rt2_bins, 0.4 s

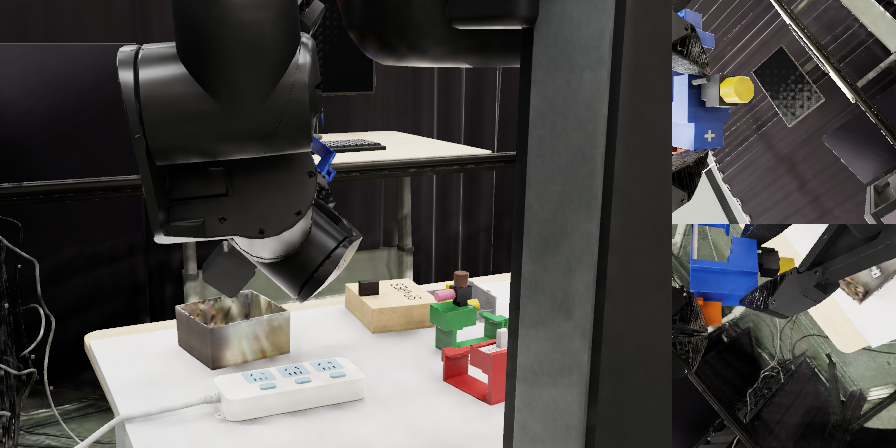R 448 60 330, 68 13 -72, 38 78 50, 0. L 431 35 256, 96 -23 15, 9 78 62, 60. Camera -599 405 400, 89 -40 -21, -41 -91 0

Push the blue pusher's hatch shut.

0 128 124 125 129 128 128 255 128 129 129 128 127 128 203
